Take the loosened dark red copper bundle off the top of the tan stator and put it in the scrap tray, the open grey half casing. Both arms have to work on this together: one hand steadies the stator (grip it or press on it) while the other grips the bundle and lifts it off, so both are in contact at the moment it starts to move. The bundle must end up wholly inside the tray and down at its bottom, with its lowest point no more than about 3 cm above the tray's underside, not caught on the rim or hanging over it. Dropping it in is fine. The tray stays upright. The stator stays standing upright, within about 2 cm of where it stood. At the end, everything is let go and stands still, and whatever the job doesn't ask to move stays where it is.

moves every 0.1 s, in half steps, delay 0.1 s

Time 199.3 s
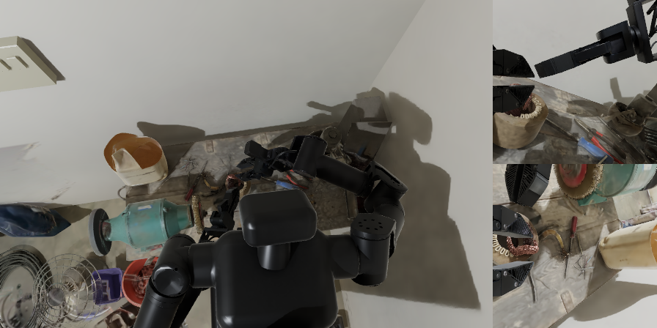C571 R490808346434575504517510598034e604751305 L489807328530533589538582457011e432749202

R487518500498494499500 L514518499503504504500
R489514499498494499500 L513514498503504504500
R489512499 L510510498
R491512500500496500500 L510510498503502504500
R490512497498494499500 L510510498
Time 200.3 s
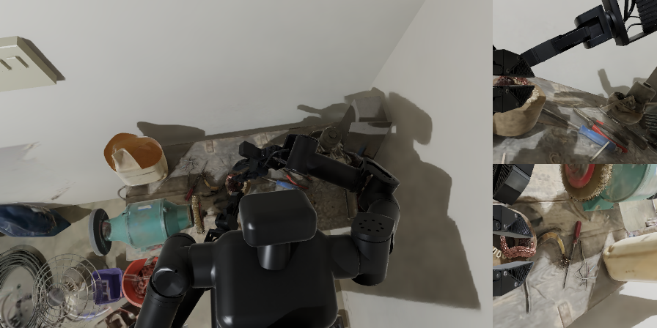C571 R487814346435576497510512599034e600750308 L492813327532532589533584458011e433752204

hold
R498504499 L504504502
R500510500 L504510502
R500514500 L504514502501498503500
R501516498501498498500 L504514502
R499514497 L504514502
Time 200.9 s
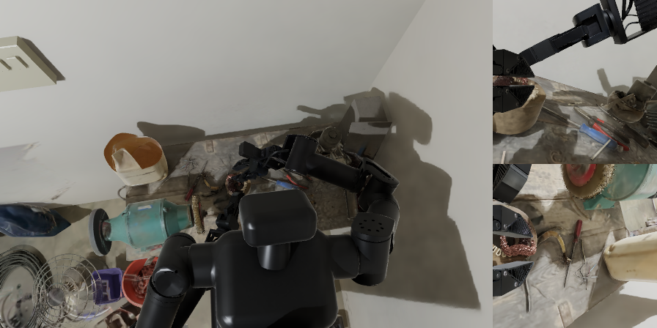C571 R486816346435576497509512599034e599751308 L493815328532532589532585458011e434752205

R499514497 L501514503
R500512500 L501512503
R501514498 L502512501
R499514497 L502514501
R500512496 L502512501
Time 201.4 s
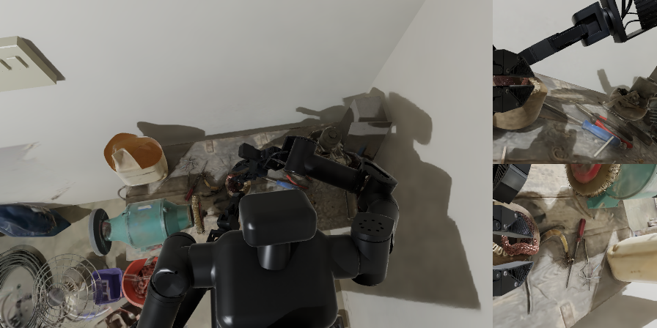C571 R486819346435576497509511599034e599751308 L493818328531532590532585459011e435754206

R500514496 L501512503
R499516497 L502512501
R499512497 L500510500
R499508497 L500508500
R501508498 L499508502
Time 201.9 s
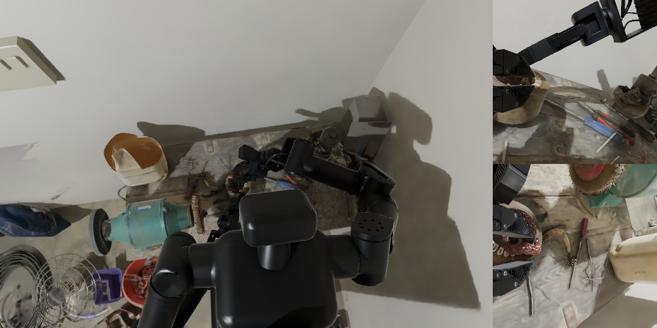C571 R486821346435576497509511599034e598752308 L493821328531532589532585458011e435755207

R501510498 L499508502
R499510497 L502508501
R499508497 L500508500
R499508497 L498512499
R500500500 L500500500
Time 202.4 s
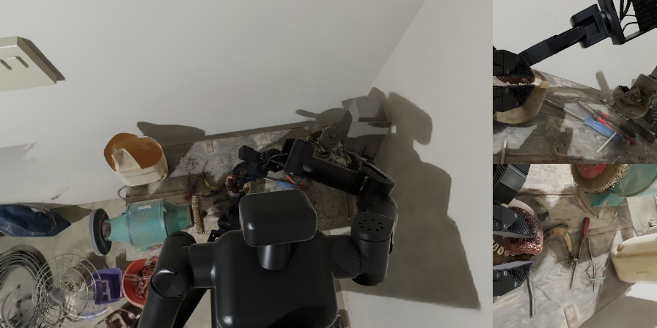C571 R486823346435576497509511599034e598752307 L494821328531531590532585459010e436756208

R500500500 L500500500500500500500
hold
hold
hold
L500504500
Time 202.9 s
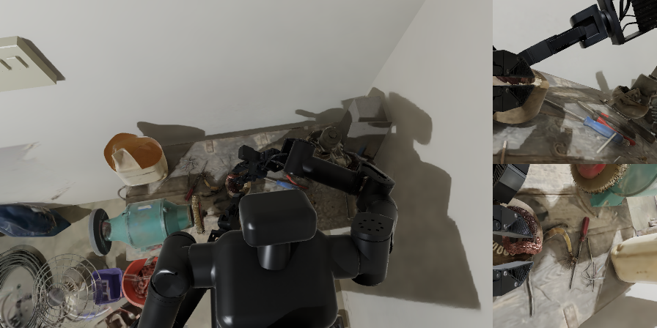C571 R486823346435576497508511599034e598752307 L494821328531531590532586459010e436756208

hold
hold
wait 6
R500500500500500500466
R500500500500500500466
R501500498500500500476
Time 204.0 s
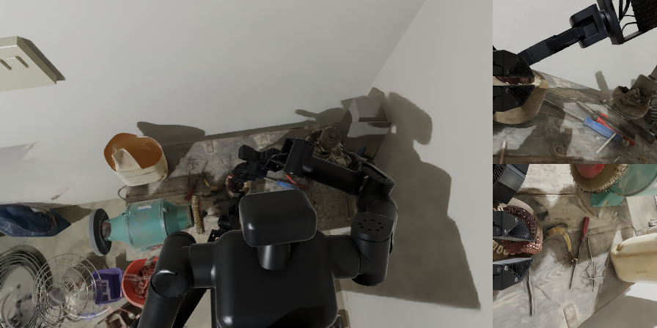C571 R486823346435576497509511599018e598752308 L494821328532530590532586460010e436756208

R500500500502500501489
R500502500502500501490
R500502500500500500490
R502492501
R502484501
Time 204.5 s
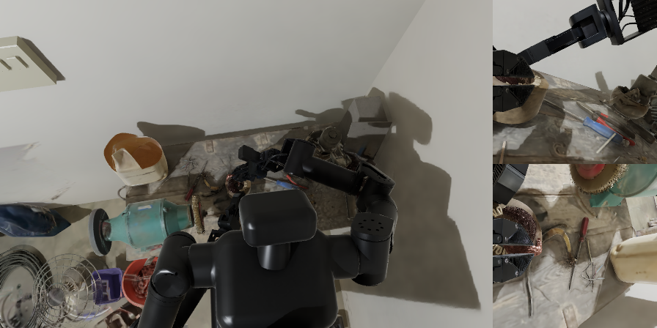C571 R486823346435576497508511599011e598752307 L494821328532530590532586460010e436756208

R501470503
R499456506
R498446508
R496444507
R498462508
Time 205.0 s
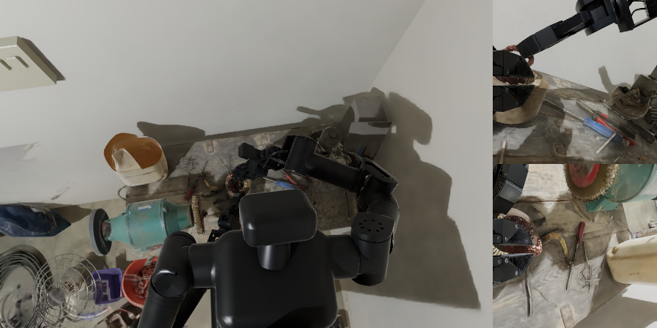C571 R487815345435576496508512599011e599751309 L494821328532530590532586460010e436756208

R498482508
R500496504
R498496504
R498496504
R498496504
R498496504
R498496504
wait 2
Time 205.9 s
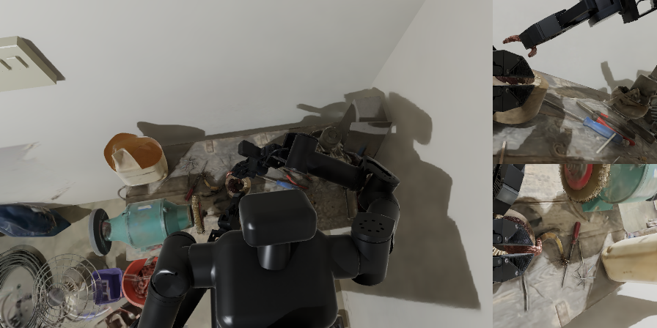C571 R486812346435576497509511599010e600750309 L494821328532530590532586460010e435755208

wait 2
R507498499503508499490 L497474489
R514498499503516499490 L494446481
R513500493500510500490 L494452486
R519502494503518499490 L490458477
R529500497505530498490 L484448467
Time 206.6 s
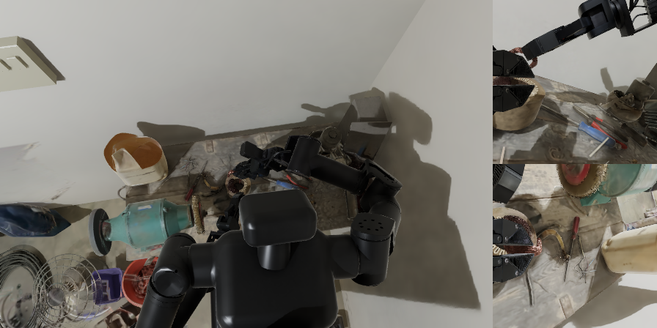C571 R488811347435576505518509598010e601752306 L493814325532531590533585459010e434751204

R522500489503520499490 L489460474
R522500489503522499490 L495486488
R530498495505532498490 L496496500
R532500487504534500490 L496494503
R530498486504534500490 L496494503
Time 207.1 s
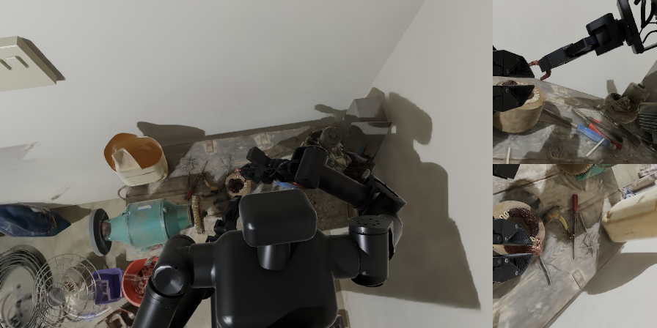C571 R496811347441576526543502590010e604759294 L492809321532531589532585459010e431746200

R530498486504536500490
R530498486504536500490
R537498481500536500490
R543498478500536500490
R556496475497532501490e506512424
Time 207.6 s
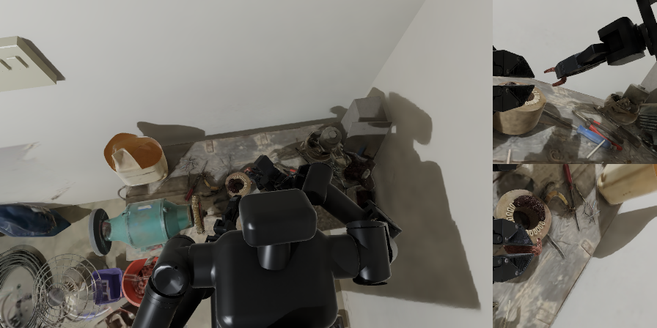C571 R506809346454575548570497572010e601767276 L491808321532531590532585459010e431746200

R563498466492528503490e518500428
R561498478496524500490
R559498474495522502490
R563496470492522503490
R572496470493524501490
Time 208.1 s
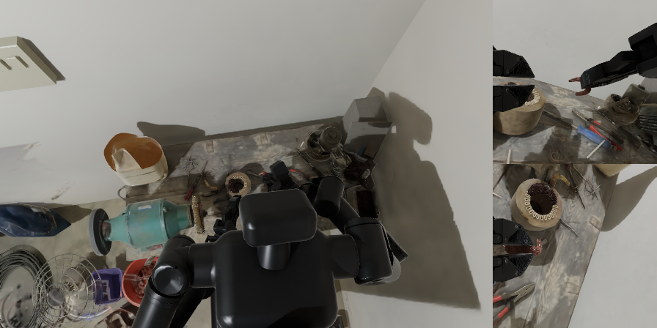C571 R520808340465577554584501554010e604768259 L491808321532531590532585459010e431746200

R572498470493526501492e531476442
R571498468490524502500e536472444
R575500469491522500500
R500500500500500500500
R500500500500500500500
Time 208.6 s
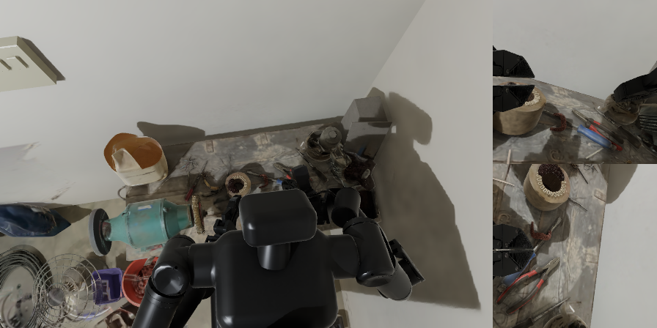C571 R536806335474579555593505537000e609763246 L491808321532531590532585459010e431746200

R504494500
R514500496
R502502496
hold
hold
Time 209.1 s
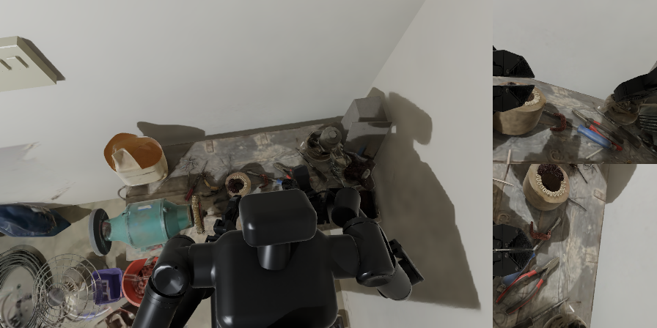C571 R536806335474579555593505536000e608764246 L491808322532531590532585459010e431746200

R490520506501506498534
R478538516503512495534
R460554515502514496527
R455558517502516496511
R459556514500516496500
R456554515502516496500
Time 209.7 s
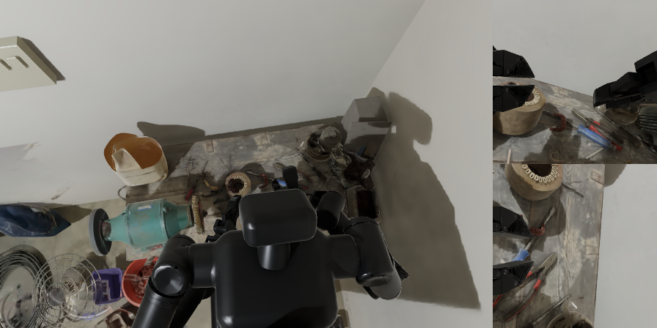C571 R532817340486578561597499524033e599768246 L491808322532531590532585459010e431746200

R459554521503516495500
R459554514500512496500
R472532510501506498500
R478526507501504498500
R481526510501506498500
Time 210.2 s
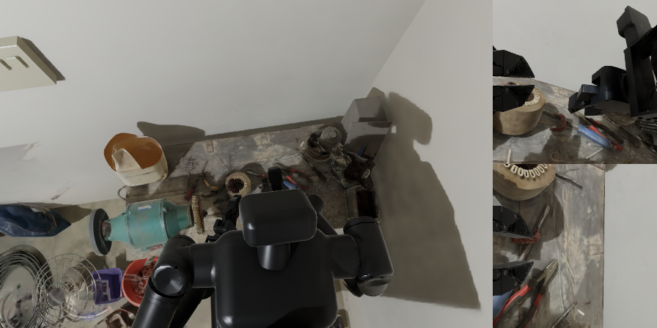C571 R525828345496577564599495512033e588772248 L491808322532531590532585459010e431746200

R478526507e490506524
R483520507500504500500e499504527
R489518508502504496500
R488516505
R487512502
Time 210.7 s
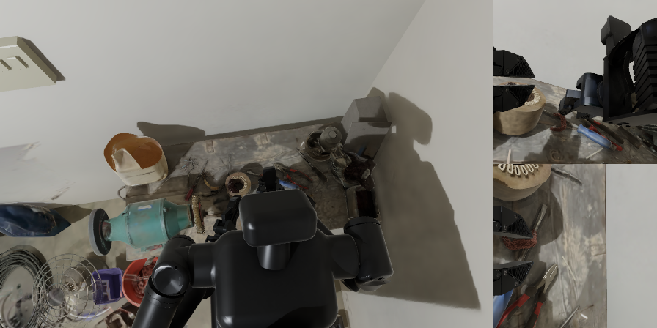C571 R522833347500577564599494508033e586773252 L491808322532531590532585459010e431746200

R489510503500502500500e501502519
R489510503e502502522
R491512504501500498500
R495508502
R496502500
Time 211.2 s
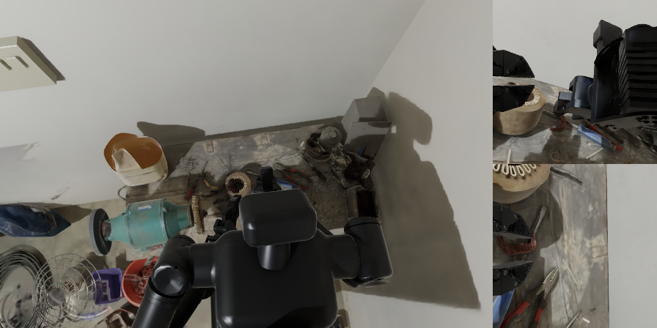C571 R520836348501577564600493506033e585774255 L491808322532531590532585459010e431746200

R496500500
hold
hold
R496498500
hold
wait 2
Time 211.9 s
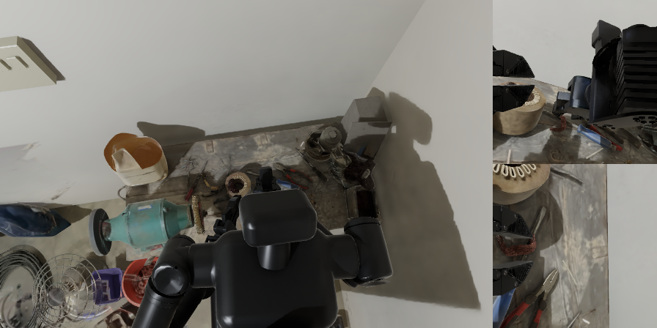C571 R519836348501576564600493506033e585774255 L491808322532531590532585459010e431746200

hold
R502506501
R503510504
R503514504
R503510504
R501512503e511498517
R501514503e514498521
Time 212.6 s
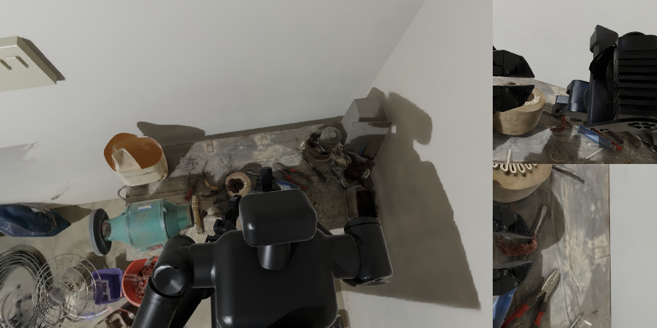C571 R519838349501577564600493506033e585774256 L491808322532531590532585459010e431746200

R505514503
R504514500
R503516499
R503514499
R503512499
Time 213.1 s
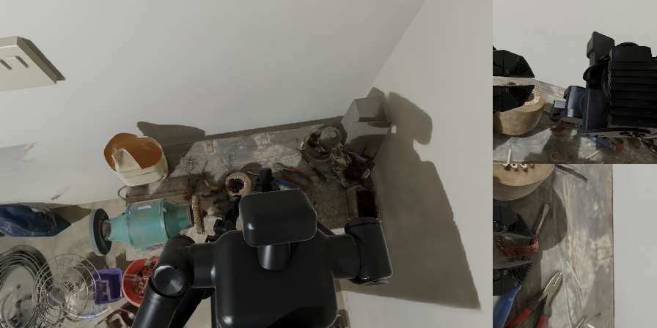C571 R519841349501576564600493506033e586774258 L491808322532531590532585459010e431746200

R502510501e509498516
R502510501e511498517
R504508502
R504506500
R500500500
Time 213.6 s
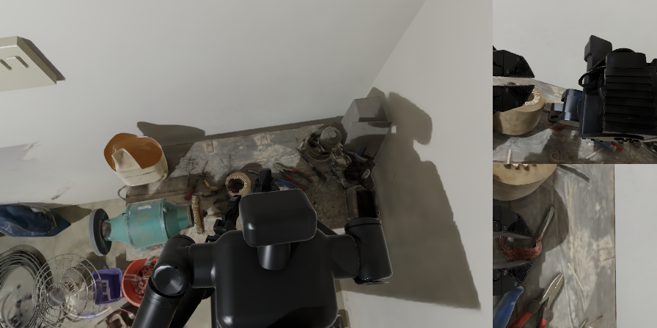C571 R519843349501576565600494506033e587774260 L491808322532531590532585459010e431746200

hold
hold
hold
hold
R500500500500500500466
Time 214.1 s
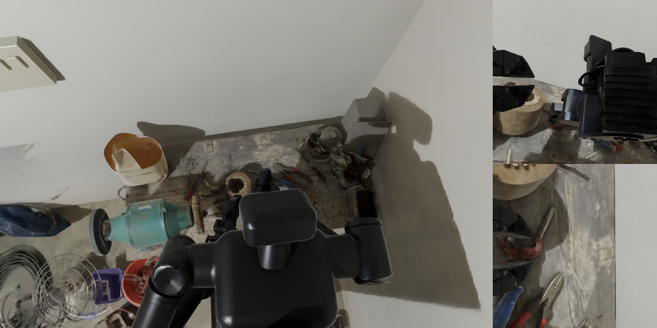C571 R519843349501576565600493506033e587774260 L491808322532531590532585459010e431746200

R500500500500500500466
R501502498500500500476
R501502498500500500490
R500502500500500500490
R500502500500500500490
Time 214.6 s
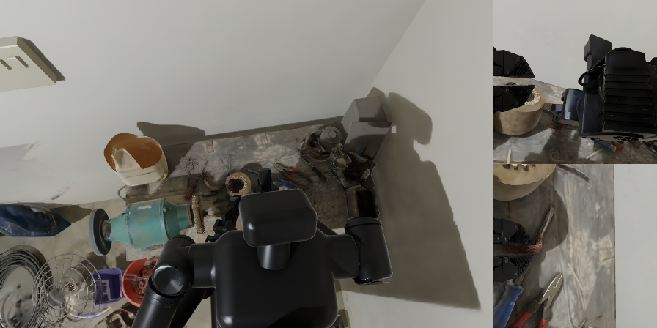C571 R519842349501576565600493506011e587774260 L491808322532531590532585459010e431746200

R501494498
R501486498
R500466500
R503452504
R503438506
R503432506
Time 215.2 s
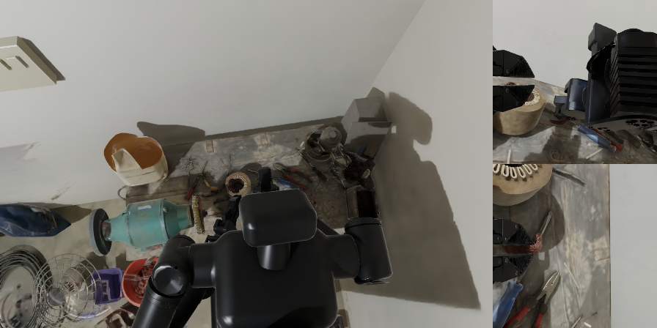C571 R519836348501577564600493507010e588774260 L491808322532531590532585459010e431746200

R503456508e511498510
R503482508e511498510
R504496505
hold
hold
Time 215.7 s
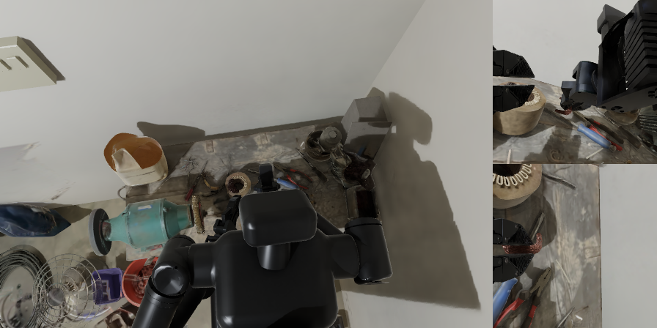C571 R519829349501576564600493506010e589773261 L491808322532531590532585459010e431746200

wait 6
R524490506503508504490
R546480511503516506490
R566476512503520508490
R570474512503522508490
R575474512503524508490
R548484507502516505490
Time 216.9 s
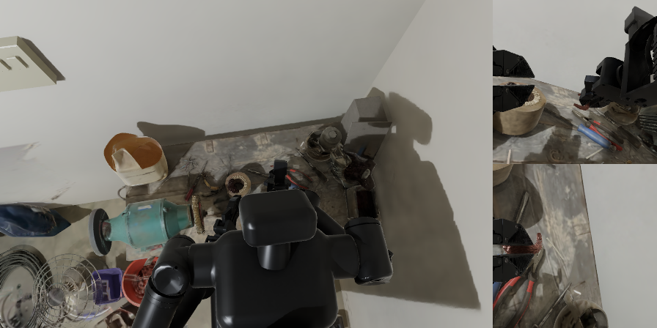C571 R531823352506575566600500492010e595771257 L491808322532531590532585459010e431746200

R550484499500516504490
R561480491501520507490
R575476490501524507491e510488447
R549488489500516504490e498494456
R543492478499516506491
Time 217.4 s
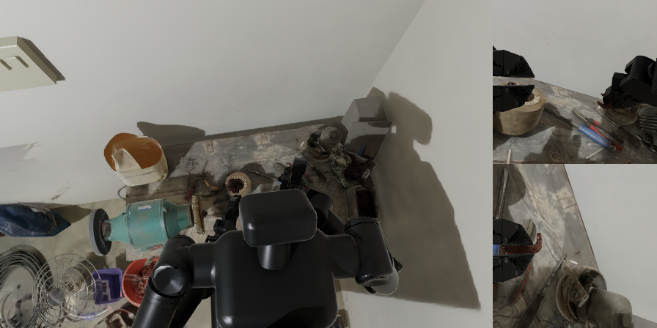C571 R546818351512575565597505476010e599769249 L491808322532531590532585459010e431746200

R552490466499520506490
R565488458497522505491
R544494469498514504490
R545494467498514504491e497484446
R553490460499518506491e493478435
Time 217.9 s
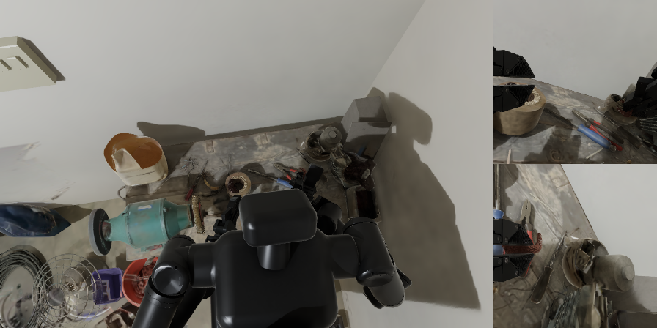C571 R557815344518576563592510462010e601765238 L491808322532531590532585459010e431746200

R562490451498524508490
R543496466498516504491
R541496465495514504491
R551490459497518505491
R564488452497522505491e493462435
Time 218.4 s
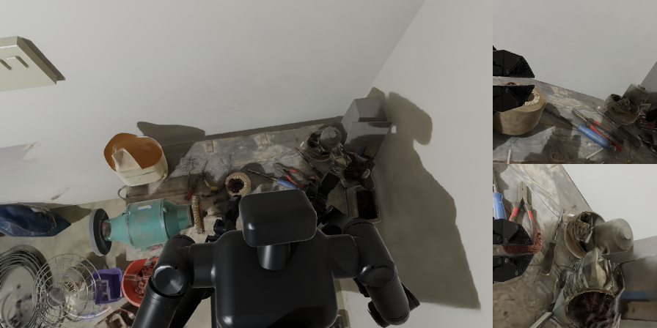C571 R568813335523578558584514448010e601759226 L491808322532531590532585459010e431746200

R543496466498514504491e487474452
R544494464498516504491
R554490458499520506491
R562490451496522507490
R544494464496516503491
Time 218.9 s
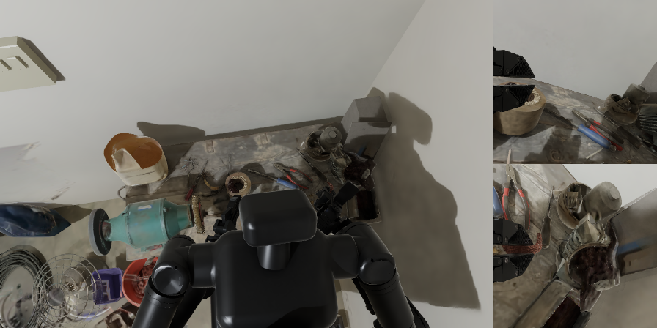C571 R581810326527580554574518435010e601751214 L491808322532531590532585459010e431746200

R546494472499516502491
R559492470500520504491
R573490464500524504491
R550492474500516500491
R553496485501518498491
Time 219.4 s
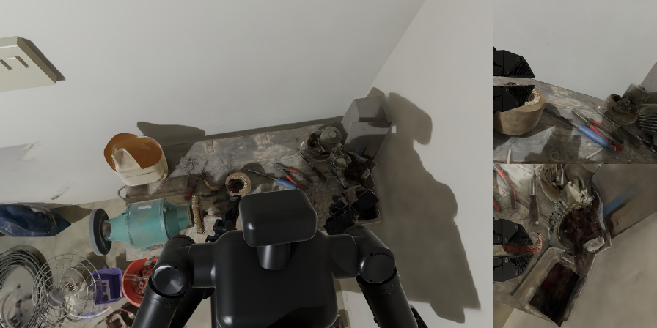C571 R593808318532581548562520424010e601743207 L491808322532531590532585459010e431746200

R566496494504522500491e507490495
R581496493504526500491e511488497
R553498494501516498491
R553506498503516499491
R564516502504522500491
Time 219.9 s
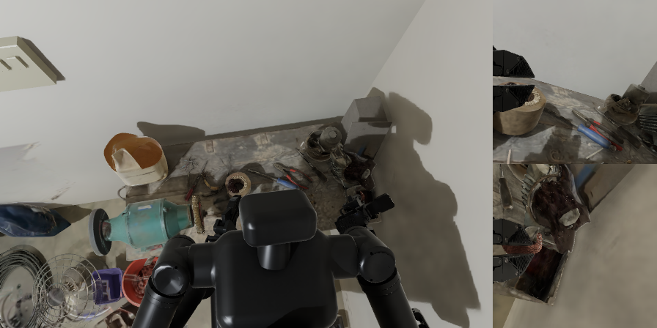C571 R607807317539580544548523416010e602741205 L491808322532531590532585459010e431746200

R573518502504524497491
R548510503504516497491e508508511
R528522503503510499491e511506510
R513536500
R507538499500504500491
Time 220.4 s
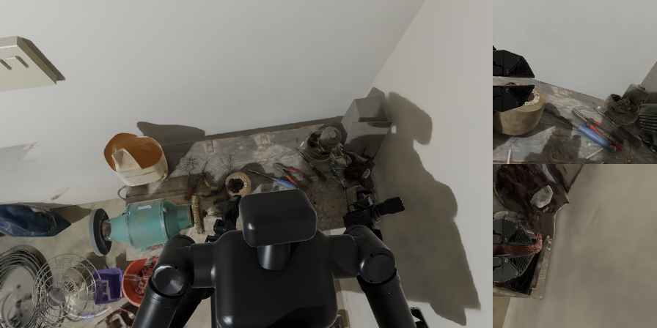C571 R619812318546579541536525410010e601744207 L491808322532531590532585459010e431746200

R507528499
R504524500
R507518499501502498491e510502507
R505516498e511502508
R503516499500502500491
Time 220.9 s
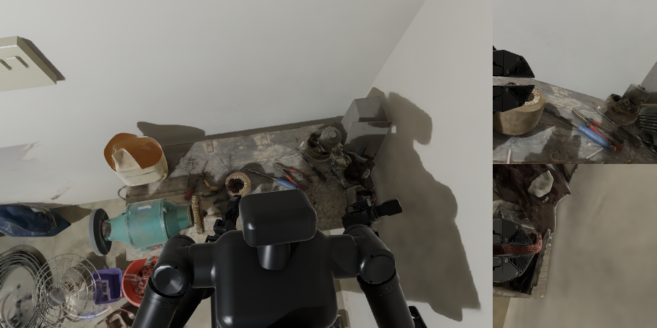C571 R620818318547579540534526410010e601746209 L491808322532531590532585459010e431746200

R504514500
R504514500
R503512499
R501508498
hold
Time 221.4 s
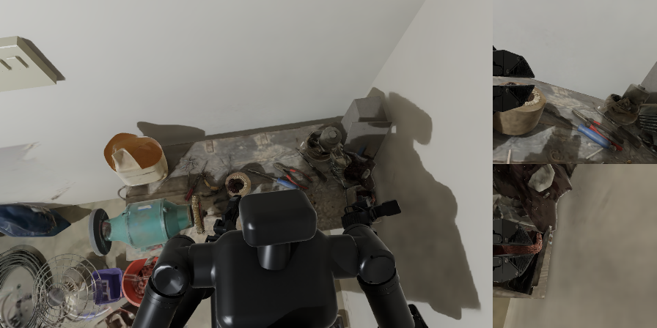C571 R621821318547579540534526409010e601747210 L491808322532531590532585459010e431746200

Re507498504
Re507498504
hold
hold
hold
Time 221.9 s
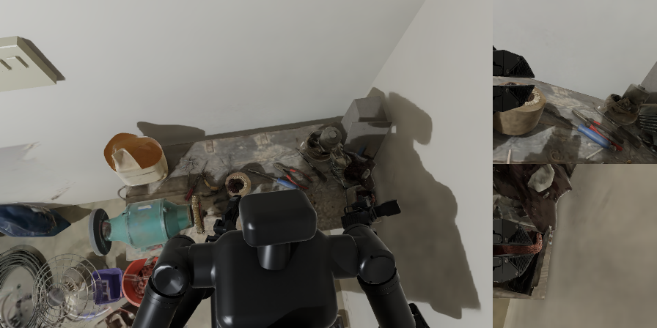C571 R621821318547578540533526409010e602747210 L491808322532531590532585459010e431746200

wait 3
R502500501500500500525
R502498501500500500525
R500498500500500500521
R501498498500500500508
R501474498
R499450497
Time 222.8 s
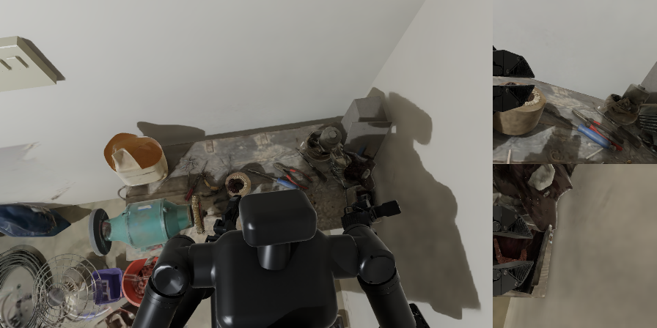C571 R621820317547579540533526409033e602746210 L491808322532531590532585459010e431746200

R494438494
R488440489
R491464491
R497488496
hold
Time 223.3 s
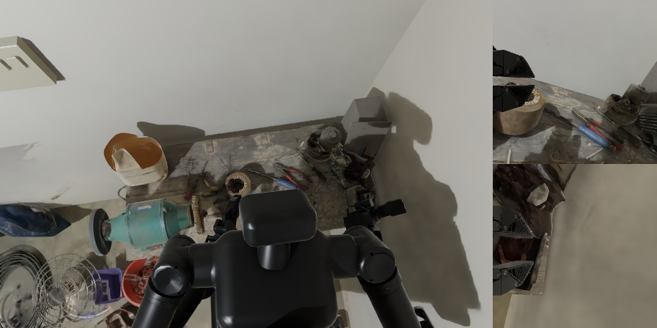C571 R619809316547579540533526409033e604741207 L491808322532531590532585459010e431746200

hold
hold
hold
hold
hold
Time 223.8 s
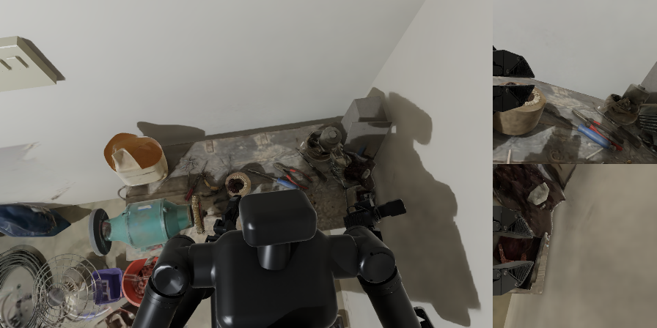C571 R619809316547579540533526409033e604741207 L491808322532531590532585459010e431746200

hold
hold
hold
hold
hold
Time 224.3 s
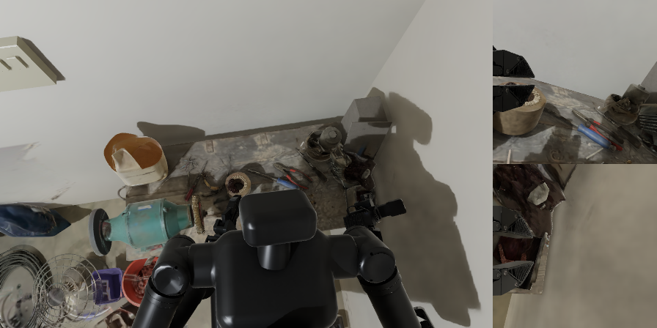C571 R619809316547579540533526409033e604741207 L491808322532531590532585459010e431746200

hold
hold
hold
hold
hold
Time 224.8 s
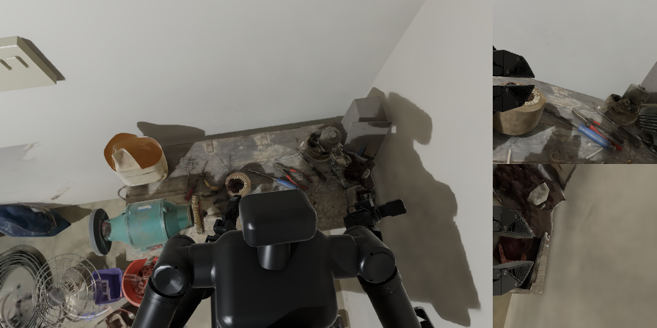C571 R619809316547579540533526409033e604741207 L491808322532531590532585459010e431746200

done
